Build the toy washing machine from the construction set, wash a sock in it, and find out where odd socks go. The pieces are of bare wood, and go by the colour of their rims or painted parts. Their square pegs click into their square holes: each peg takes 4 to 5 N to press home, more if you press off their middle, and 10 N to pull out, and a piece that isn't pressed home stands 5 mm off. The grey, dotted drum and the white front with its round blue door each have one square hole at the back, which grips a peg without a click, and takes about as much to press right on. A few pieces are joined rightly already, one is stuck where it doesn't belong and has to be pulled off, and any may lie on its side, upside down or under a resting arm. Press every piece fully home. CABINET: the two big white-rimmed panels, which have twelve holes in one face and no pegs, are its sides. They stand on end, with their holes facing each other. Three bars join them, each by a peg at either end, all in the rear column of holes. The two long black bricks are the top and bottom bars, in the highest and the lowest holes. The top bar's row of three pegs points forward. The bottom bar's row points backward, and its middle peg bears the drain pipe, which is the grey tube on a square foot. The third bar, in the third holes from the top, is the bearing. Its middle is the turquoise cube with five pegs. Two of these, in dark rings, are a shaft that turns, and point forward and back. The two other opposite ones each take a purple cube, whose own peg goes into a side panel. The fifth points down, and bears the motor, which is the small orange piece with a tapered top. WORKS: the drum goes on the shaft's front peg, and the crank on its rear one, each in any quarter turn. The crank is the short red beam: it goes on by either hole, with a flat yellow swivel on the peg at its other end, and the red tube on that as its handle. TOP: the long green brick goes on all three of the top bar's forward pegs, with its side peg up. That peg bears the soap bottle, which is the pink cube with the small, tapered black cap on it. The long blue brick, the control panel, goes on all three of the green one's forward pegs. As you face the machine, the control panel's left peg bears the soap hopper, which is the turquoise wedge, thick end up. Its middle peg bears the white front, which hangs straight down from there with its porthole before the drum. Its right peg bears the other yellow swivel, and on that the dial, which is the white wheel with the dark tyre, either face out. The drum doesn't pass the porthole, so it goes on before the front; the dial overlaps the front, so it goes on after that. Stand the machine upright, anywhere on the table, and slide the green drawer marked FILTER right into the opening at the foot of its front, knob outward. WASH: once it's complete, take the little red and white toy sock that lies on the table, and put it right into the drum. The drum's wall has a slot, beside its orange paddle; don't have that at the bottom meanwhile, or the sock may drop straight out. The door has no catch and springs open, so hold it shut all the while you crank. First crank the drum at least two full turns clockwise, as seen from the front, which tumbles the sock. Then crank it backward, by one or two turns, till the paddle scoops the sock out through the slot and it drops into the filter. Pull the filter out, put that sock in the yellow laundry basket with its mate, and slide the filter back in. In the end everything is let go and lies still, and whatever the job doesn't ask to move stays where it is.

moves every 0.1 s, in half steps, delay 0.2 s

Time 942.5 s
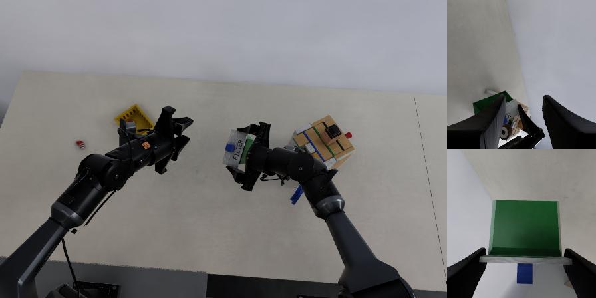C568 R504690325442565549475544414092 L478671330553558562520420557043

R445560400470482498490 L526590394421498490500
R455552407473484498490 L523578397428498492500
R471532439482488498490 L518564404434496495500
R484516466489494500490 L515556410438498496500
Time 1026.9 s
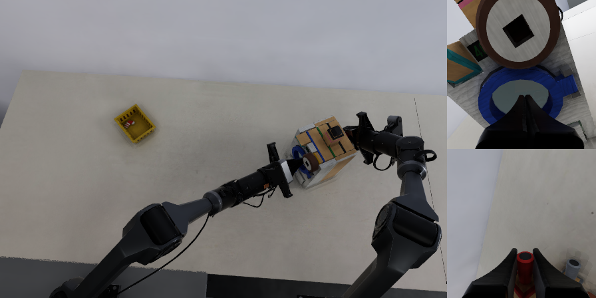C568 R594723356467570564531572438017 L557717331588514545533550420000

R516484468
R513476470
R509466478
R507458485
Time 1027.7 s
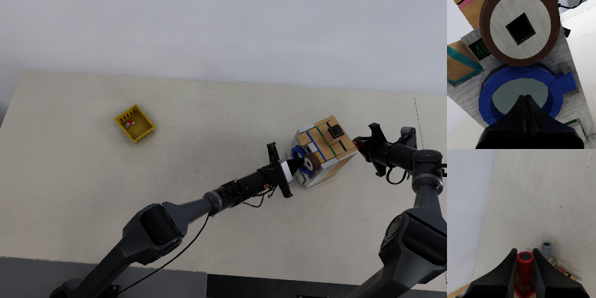C568 R599718347467570564532572438017 L557717331588514545533550420000

R480464522
R478470527
R476478529
R474484534
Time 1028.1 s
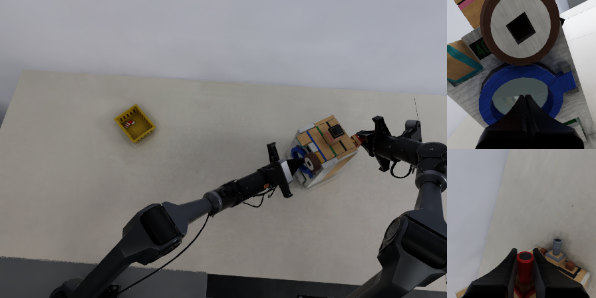C568 R598711349467570564532572438017 L557717331588514545533550420000

R477492536
R477498539
R477506539
R477512539
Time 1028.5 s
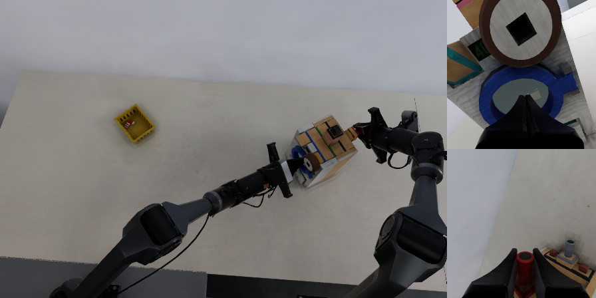C568 R595708353468570564533571438017 L557717331588514545533550420000

R477520539
R477528539
R480536534
R483544528
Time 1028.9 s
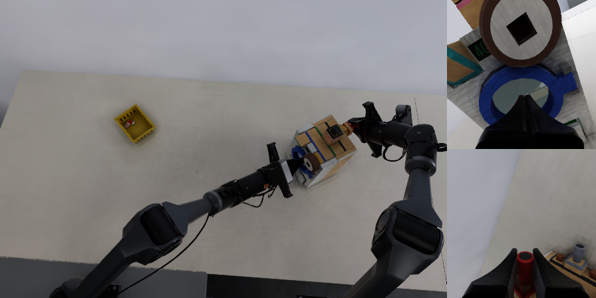C568 R593709358467570563534571438017 L557717331588514545533550420000

R493548518
R500552511501500501490
R503556503
R506558494
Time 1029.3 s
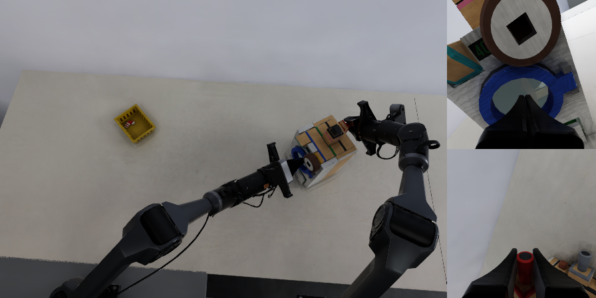C568 R592714361467570564533571438017 L557717331588514545533550420000

R512556486
R512550480
R510544479
R510538479
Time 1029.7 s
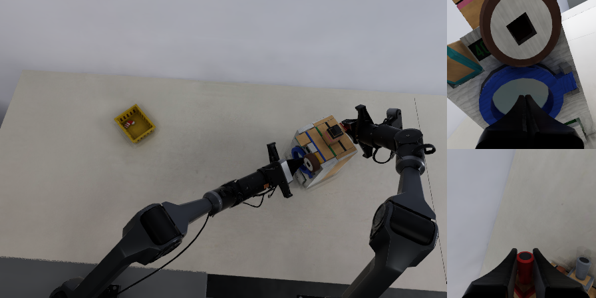C568 R592718360467568565532573440017 L557717331588514545533550420000

R510532479494496497490
R509528478
R509524480
R509520480
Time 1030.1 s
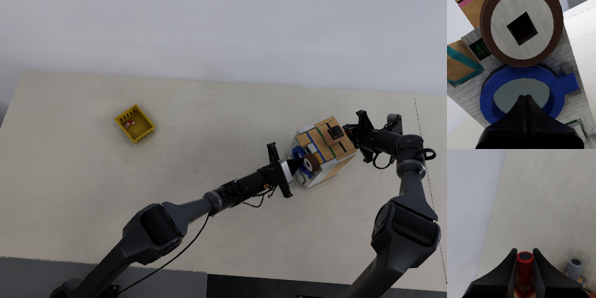C568 R593721358467569565531572439017 L557717331588514545533550420000

R507514482
R504508487
R500506492
R499504496
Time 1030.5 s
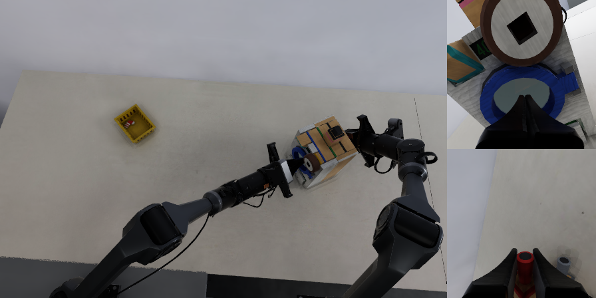C568 R595724355467570563532571437017 L557717331588514545533550420000

R497502497
hold
hold
hold
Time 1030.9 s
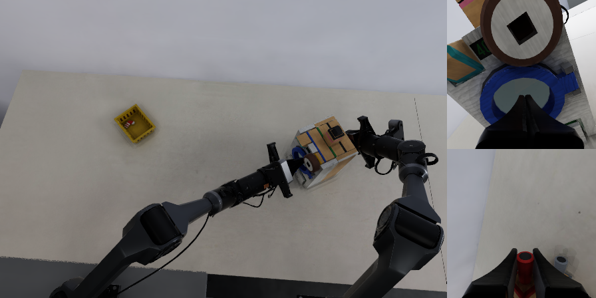C568 R595724355467570563532571437017 L557717331588514545533550420000

hold
hold
hold
hold
hold
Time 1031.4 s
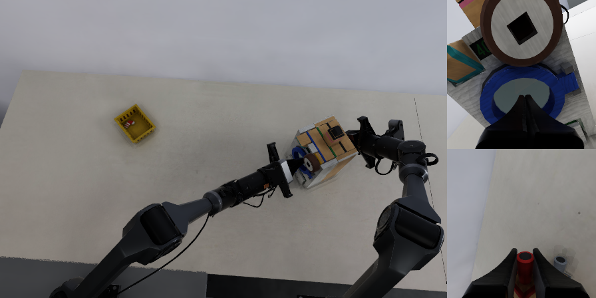C568 R595724355467570563533571438017 L557717331588514545533550420000

hold
L503500500
L504500501
L504500501
L504500501
L503504500
L503506500
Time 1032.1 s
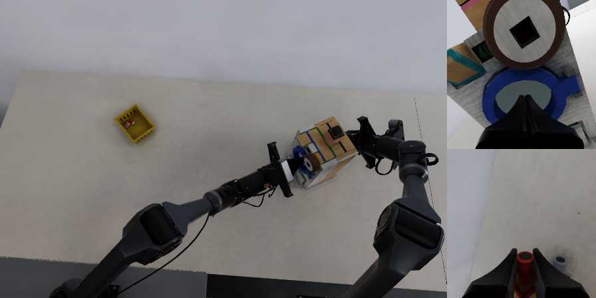C568 R595724354467570563533571438017 L557716331588514545533550420000

L501506499
L501506499
L501508499
L501508499
L496508499500504500500
L489510500501508496500
L477508494500506497500
L470508487
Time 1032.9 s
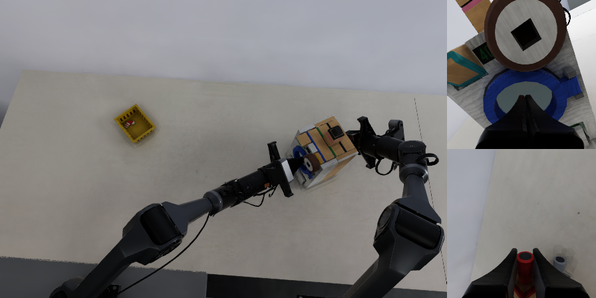C568 R595724354467570563533571438017 L557716331589513545533550420000

L459508478
L452502474
L453500460
L454500450503500497500
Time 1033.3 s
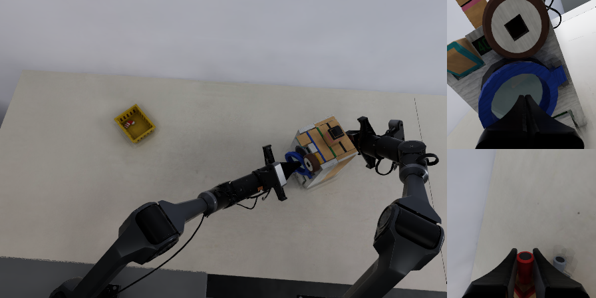C568 R595724354467570563533571438017 L553717327590513542531549418000

L460500441
L466500436
L478500432
L488498431
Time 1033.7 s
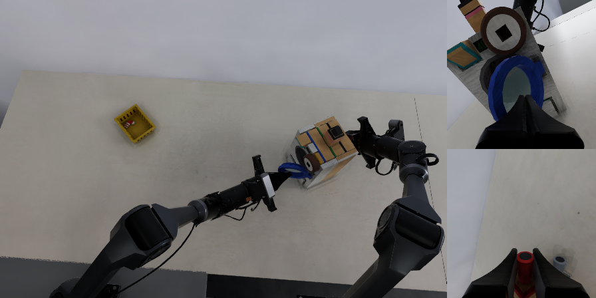C568 R595724354467570563533571438017 L545718319590512541531549418000

L502498434
L511498434
L519500442
L522500454
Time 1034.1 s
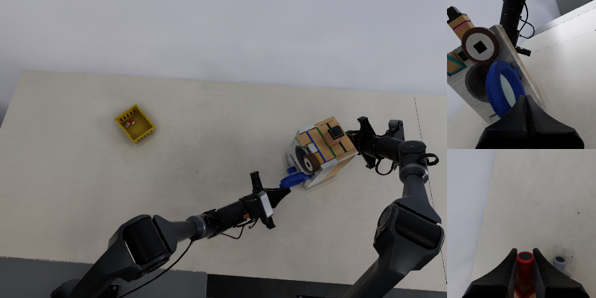C568 R595724354467570563533571438017 L545717307590512541530549419000

L522502465
L512502480
L511502489
L513504493
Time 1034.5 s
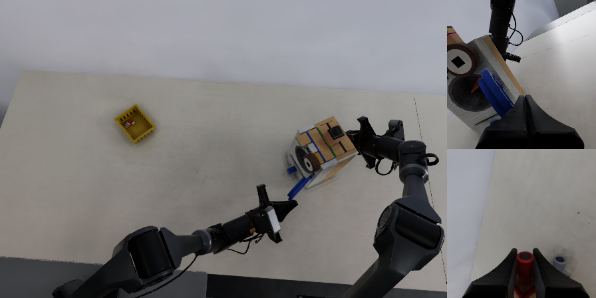C568 R595724354467570563533571438017 L549717299591511541531550419000

L516506493
L516510493
L514516495
L511520492497498506500
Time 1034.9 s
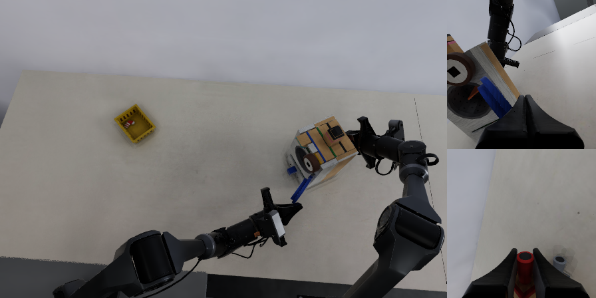C568 R595724354467570563533571438017 L551715297591509541532550419000

L511522489498500507500
L509522492498500507500
L506520494498500507500
L503520497
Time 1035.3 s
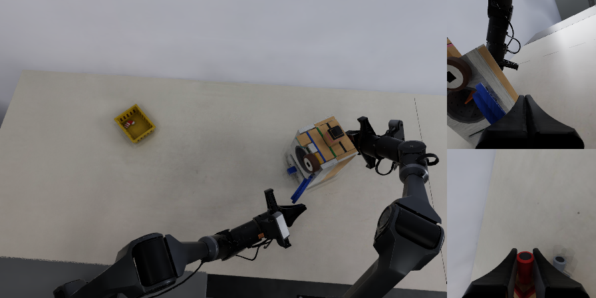C568 R595724354467570563533571438017 L553714296590509542532550419000

L500520500
L499520499
L499518499
L499518499
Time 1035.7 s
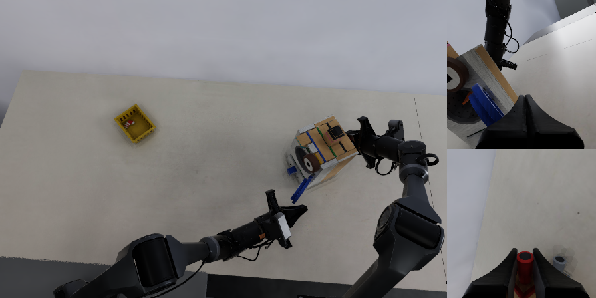C568 R595724354467570563533571438017 L554715295590510542532550419000

L499518499
L499518499
L499518499
L499518499
L499514499
L500506500
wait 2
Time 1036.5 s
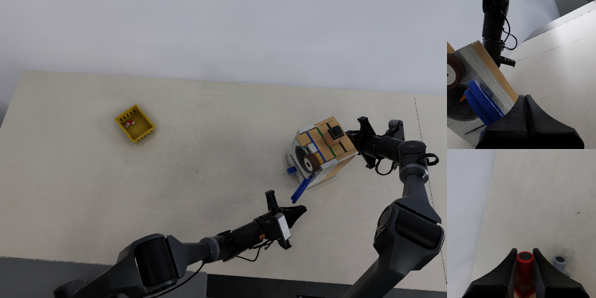C568 R595724354467570563533571438017 L554717295590512542531550419000

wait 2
L468502484
L434502469
L411508489486496494500
L408504517472494488500
L437516570452490482500
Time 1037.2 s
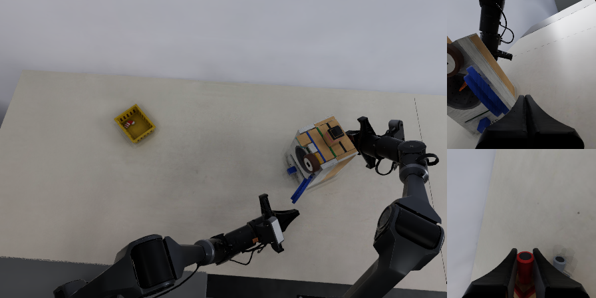C568 R595724354467570563533571438017 L547720292590515542529550418000

L462532613439486481500
L484544636437484481540
L495560639439484486540
L520558612455488491530
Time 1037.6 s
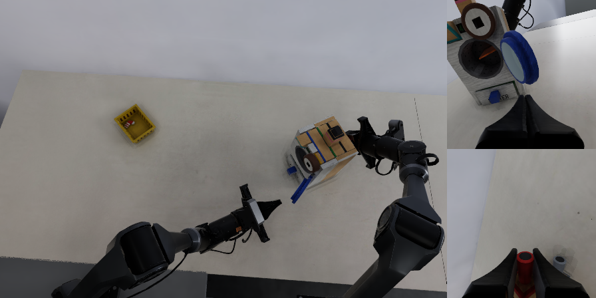C568 R595724354467570563533571438017 L538723304588518544539526412006

L541550588470492495510
L536530549484498498500
L520516517493500501500
L504506504
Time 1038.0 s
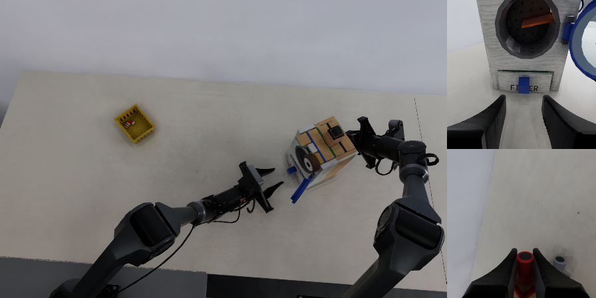C568 R595724354467570563533571438017 L541732323585524547548502412041

hold
hold
hold
L515504510499508499500
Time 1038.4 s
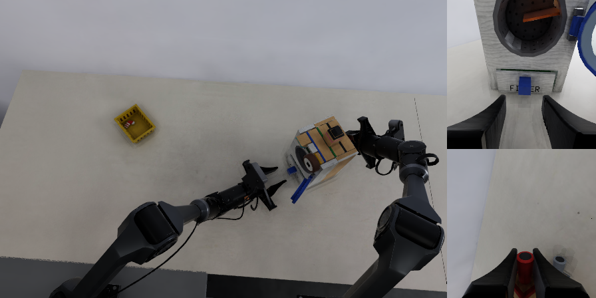C568 R595724354467570563533571438017 L543733324585526546547502412041

L532508516499514499500
L531508512499514499500
L525508509500510500500
L523508503
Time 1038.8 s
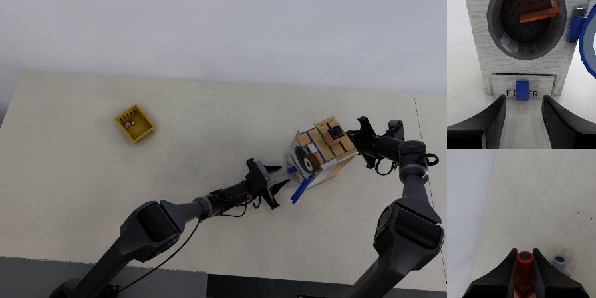C568 R595724354467570563533571438017 L546734325587525542543501410041

L523508500
L520506503
L520506503
L520504503
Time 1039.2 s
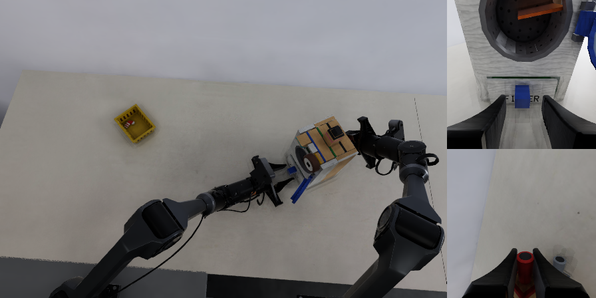C568 R595724354467570563533571438017 L550735327588525540541501409041

L518504502
L516504502
L514504500
L511502497
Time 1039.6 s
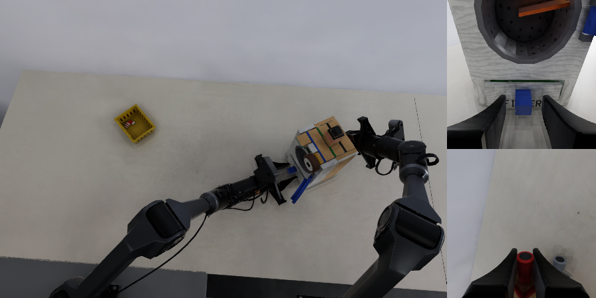C568 R595724354467570563533571438017 L552736329588525540541501409041

L507502496
L504500493499502501460
L503500494499502501460
L503498494500502500475
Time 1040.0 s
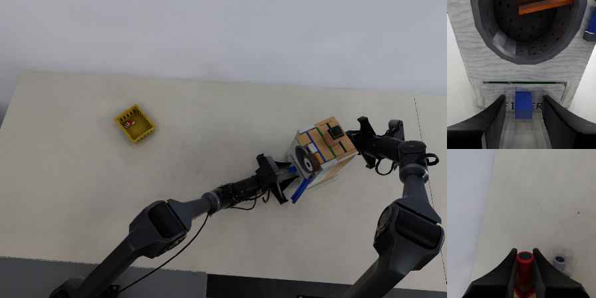C568 R595724354467570563533571438017 L553737329588525540541501409034

L503498494500502500483
L503498494500502500483
L503498494500502500483
L503498494
L503498494
L503498494
L501498496
L503498497
L503498497
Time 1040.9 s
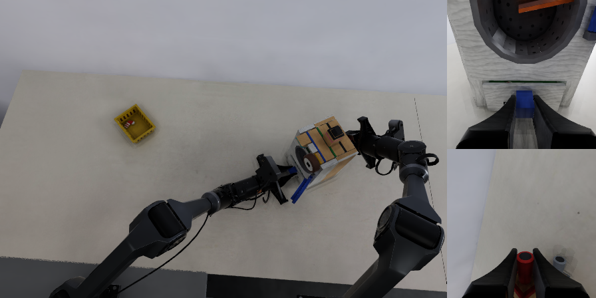C568 R595724354467570563533571438017 L553737329588526540541500409018

L503498497
hold
hold
L490496501
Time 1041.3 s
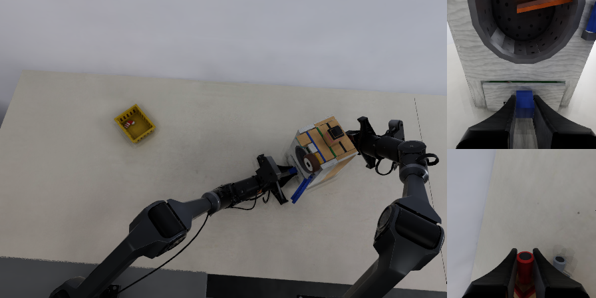C568 R595724354467570563533571438017 L554737329588526539541500409018

L480494503500498500490
L465494495
L453496489
L439498484
L431498478
L423498475
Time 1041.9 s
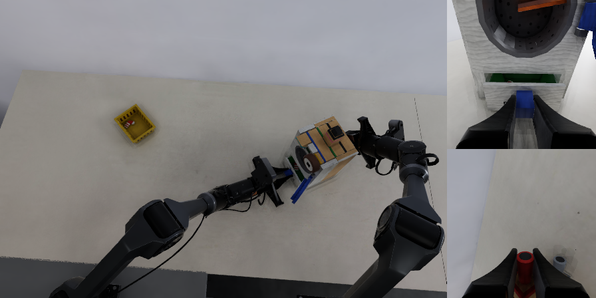C568 R595724354467570563533571438017 L549737326588527539541499409018

L420498472
L418498470
L424498473
L439496481
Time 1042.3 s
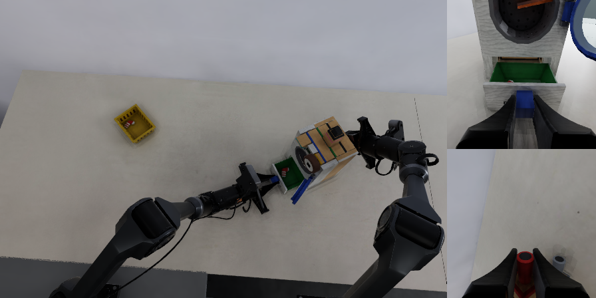C568 R595724354467570563533571438017 L538737321588527538540499408018

L449496488
L453496492
L458496494
L463496497
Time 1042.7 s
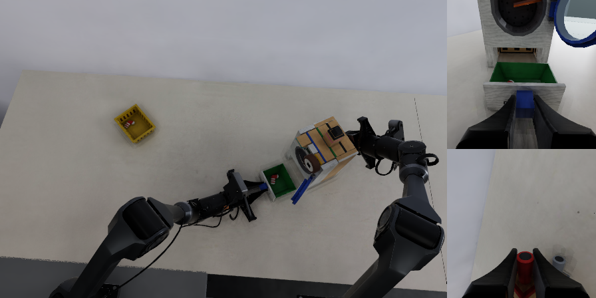C568 R595724354467570563533571438017 L529737315589526538539499408018

L469496500
L472496500
L472494500
L475494500
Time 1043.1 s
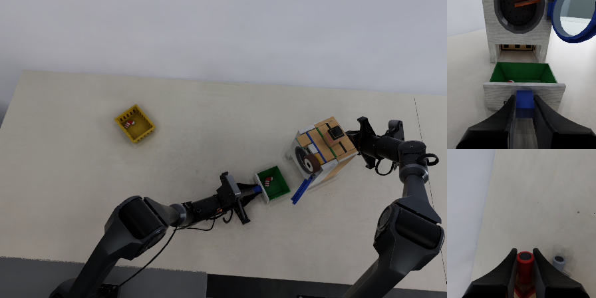C568 R595724354467570563533571438017 L525737314589526538540499408018

L476498501
L479502501
L483500503
L487500504
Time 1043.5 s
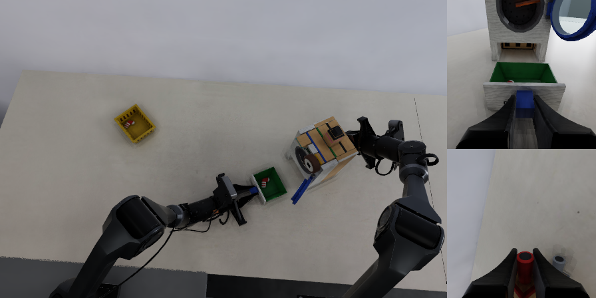C568 R595724354467570563533571438017 L523737313589526538540499408018

L489500505
L489500505
L489500505
L489500505
L489500505
L489500505
L491498506
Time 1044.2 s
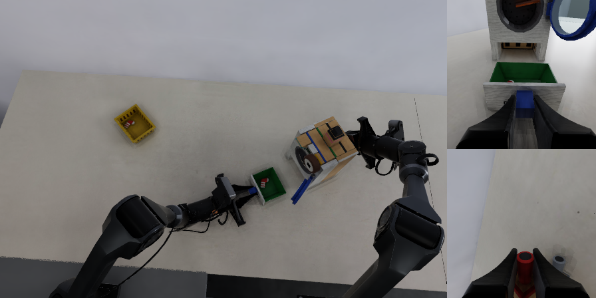C568 R595724354467570563533571438017 L522737313589526538540499408018

L494498503
hold
hold
hold
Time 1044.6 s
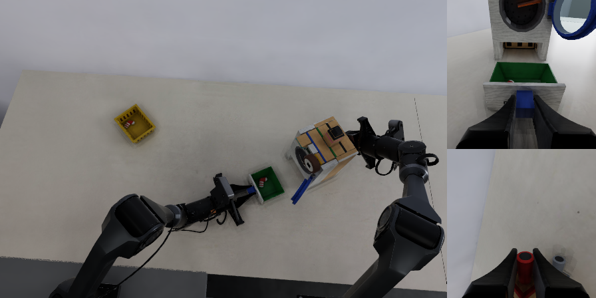C568 R595724354467570563533571438017 L521737313588525539540500409018

L499498501501500501514
L499498501501500501513
L499498501501500501511
L501498501
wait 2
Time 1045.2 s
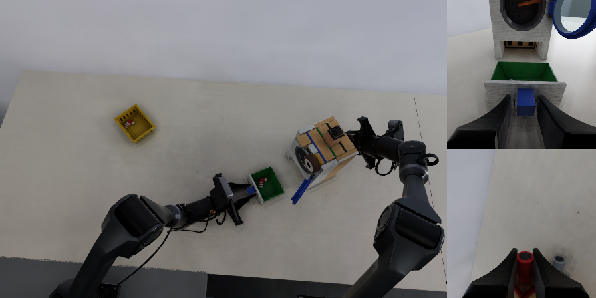C568 R595724354467570563533571438017 L520737313588526539541500409030

hold
hold
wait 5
L496466499
L489434497501500496500
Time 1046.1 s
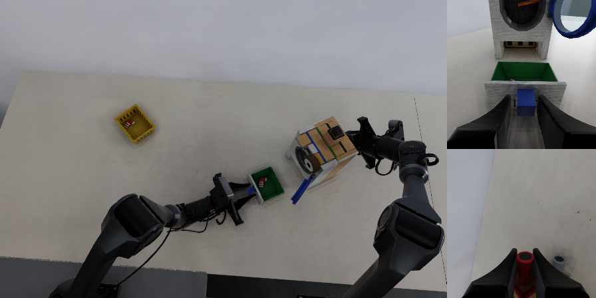C568 R595724354467570563533571438017 L520737313588526539541500409030

L503420514507496502500
L516422534511492506500
L524466565507484527500
L528498590501478541500
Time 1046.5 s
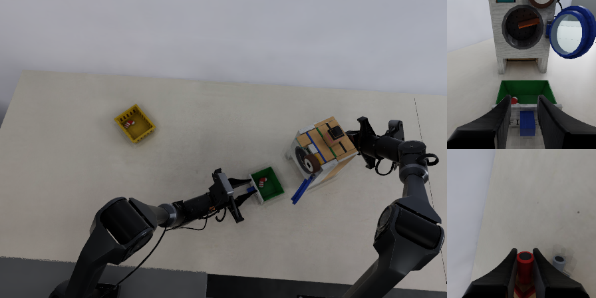C568 R595724354467570563533571438017 L521726315588524541541504409030

L524522588494476551500
L517530578485476554500
L515530553478480552500
L512530533471482550500
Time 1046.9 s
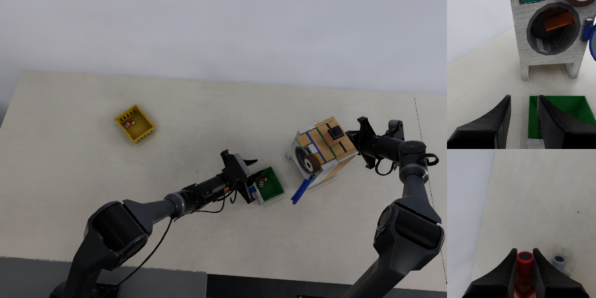C568 R595724354467570563533571438017 L525723329576540551549516414030

L508526503465488548500
L505520482461494546500
L504512452456504543500
L504506429451508542500
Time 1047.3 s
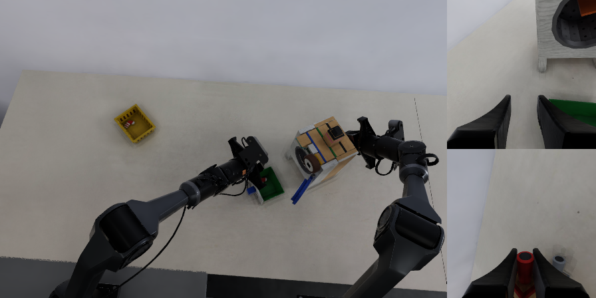C568 R595724354467570563533571438017 L528723336557565551552519417030

L498506412451514539500
L493508401451518536500
L480542416460514533500
L470572434468510528500
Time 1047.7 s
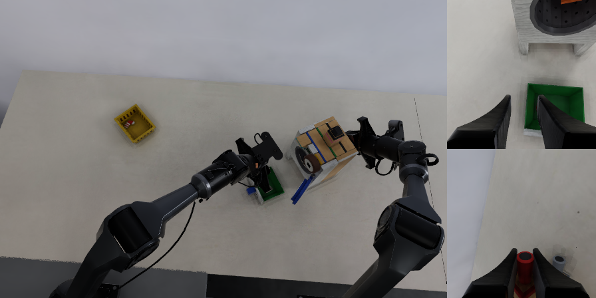C568 R595724354467570563533571438017 L528721327543585531546509412030

L475568460480504520500
L486548477489502511500
L495528486494500506500
L499518490
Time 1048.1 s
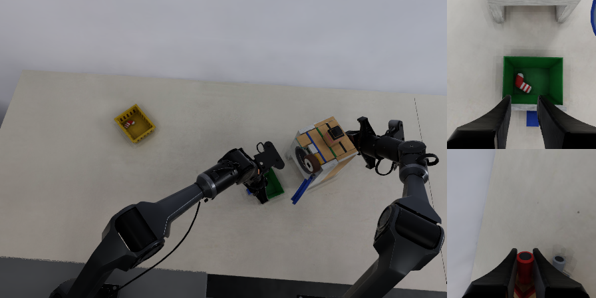C568 R595724354467570563533571438017 L525726318533593516541502409030

L499518490
L500516492
L500516492
L500516492
L500514492
L500516492
L500514492
L500514492
L500514492
L500516492
L500516492
L502512493
L500512494
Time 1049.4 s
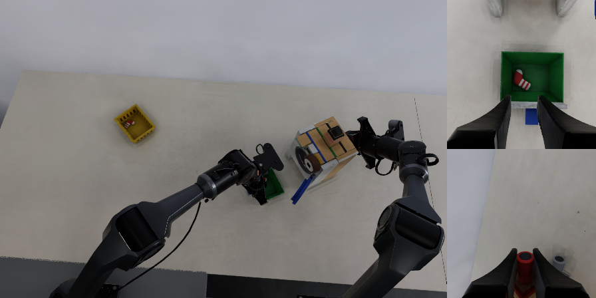C568 R595724354467570563533571438017 L524727318532594515541501409030

L500512494
L500512494
L501510496
L501510496
L501510496
L501510496
L501510496
L501510496
L514496503500504497500
L527482510503508494500
L536492523501514496500
L534508529501518499500
L524522527499518501500
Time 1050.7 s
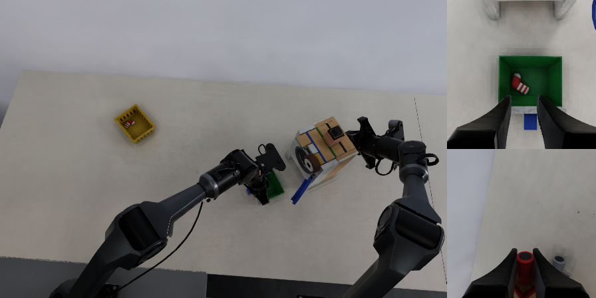C568 R595724354467570563533571438017 L527727318533593515539501408030

L512526521497514503500
L505524517497510503500
L504518513499508501500
L503516509
